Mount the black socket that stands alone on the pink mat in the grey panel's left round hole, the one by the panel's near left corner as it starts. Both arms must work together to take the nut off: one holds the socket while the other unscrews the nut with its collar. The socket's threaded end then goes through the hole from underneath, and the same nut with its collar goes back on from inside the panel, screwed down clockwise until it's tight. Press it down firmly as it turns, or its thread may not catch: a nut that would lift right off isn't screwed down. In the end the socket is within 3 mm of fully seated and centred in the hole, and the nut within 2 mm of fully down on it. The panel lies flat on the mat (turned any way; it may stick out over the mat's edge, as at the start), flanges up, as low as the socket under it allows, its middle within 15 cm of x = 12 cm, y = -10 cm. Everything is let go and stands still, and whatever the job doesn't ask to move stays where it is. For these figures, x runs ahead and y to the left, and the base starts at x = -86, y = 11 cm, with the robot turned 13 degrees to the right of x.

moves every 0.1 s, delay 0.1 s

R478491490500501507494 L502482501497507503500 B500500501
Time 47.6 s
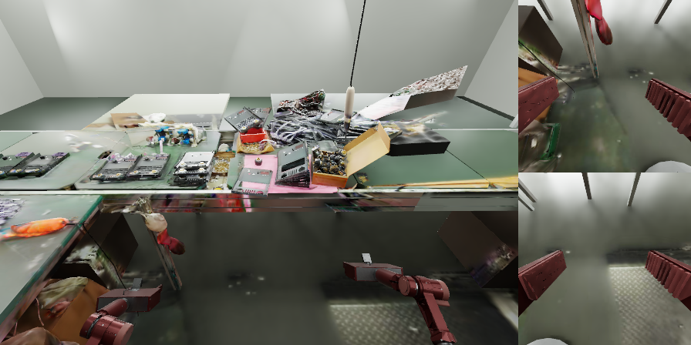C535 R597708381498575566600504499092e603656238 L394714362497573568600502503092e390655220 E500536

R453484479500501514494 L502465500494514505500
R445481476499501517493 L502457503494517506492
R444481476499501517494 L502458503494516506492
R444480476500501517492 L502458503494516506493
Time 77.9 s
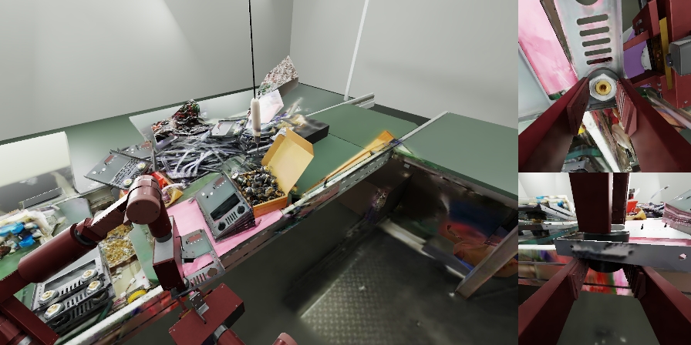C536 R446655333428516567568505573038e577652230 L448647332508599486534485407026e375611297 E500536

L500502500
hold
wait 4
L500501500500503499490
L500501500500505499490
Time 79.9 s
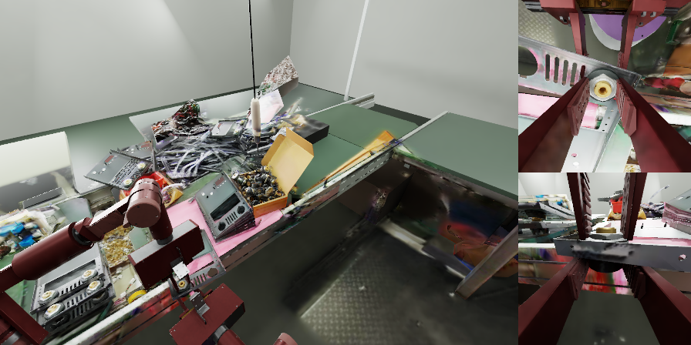C536 R447656333428516567569504573038e577652230 L448649332508599486421498438026e371607298 E500536

L500501500503534495490
L500502500502530496490
L500502500502524497490
L500501500502520497490
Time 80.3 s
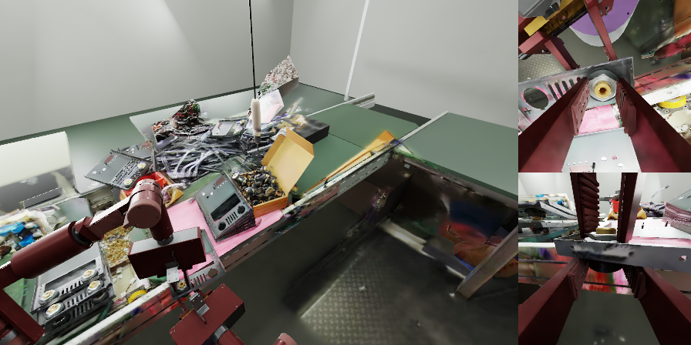C536 R447656333428516567568504573038e577652230 L448649332507599486402505480026e370605298 E500536

L500500500501516497490
L500500500501513498490
L500500500501510499490
L500501500501509499490
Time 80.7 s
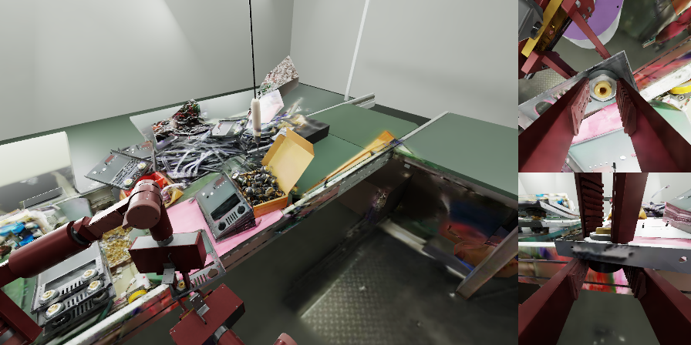C536 R447656333428516567568504573038e577652230 L448649332508599486400508499026e369604298 E500536

L500501500500508499490
L500501500500508499490
L500500500500500500490
L500500500500500500490
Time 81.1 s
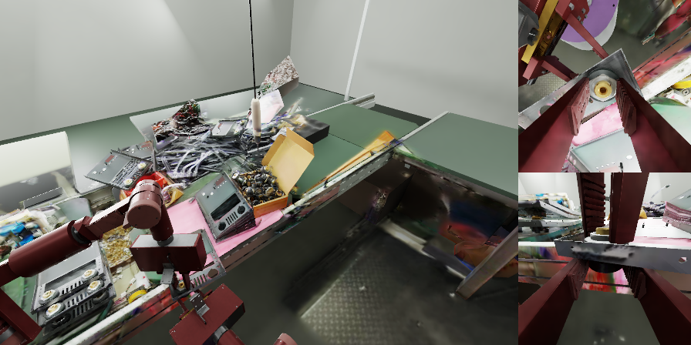C536 R447656333428516567568504573038e577652230 L448649332508599486400509504026e369604299 E500536

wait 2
L500499500
L500498500
L500497501
L500497501
L500497500
L499497500
L499497500
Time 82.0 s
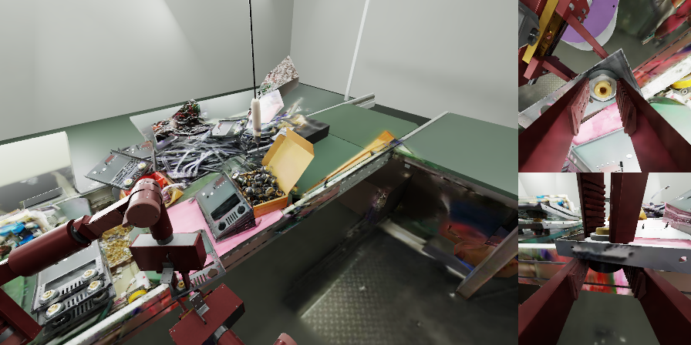C536 R446655333428516567568504573038e577652230 L448649332508599486400508504026e369604299 E500536

L500497501
L500497501
L500500500
L500500500
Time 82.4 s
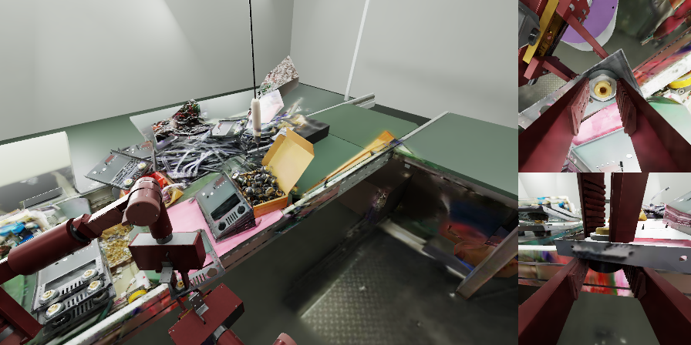C536 R446655333427515567568504573038e577652230 L448648332507599485400508504026e369603299 E500536

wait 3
R500500500500500500523
R500500500500500500523
R500500500500500500517
hold
